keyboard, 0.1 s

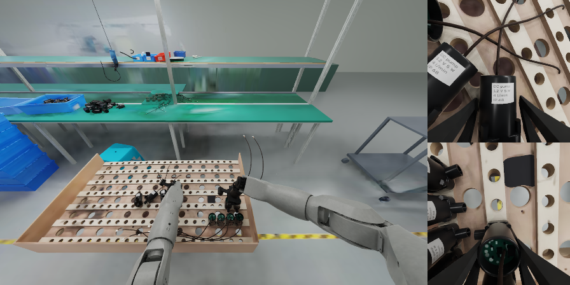R 100 850 436, -31 95 1, 7 2 100, 44. L -287 888 537, -30 84 46, 44 -31 84, 57. Base. Camera 927, 0 64 77, 100 0 0

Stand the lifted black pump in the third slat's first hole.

R> x9 L> x1
